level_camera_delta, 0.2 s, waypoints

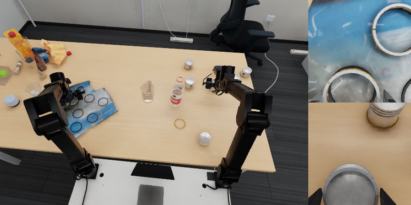R 360 814 651, 6 75 66, 100 0 -9, 57. L -450 830 544, -17 91 38, 92 0 40, 58. Camera 867, 1 84 54, 100 -1 0

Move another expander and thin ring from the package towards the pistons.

R500500502500499499489 L550480490500515500487
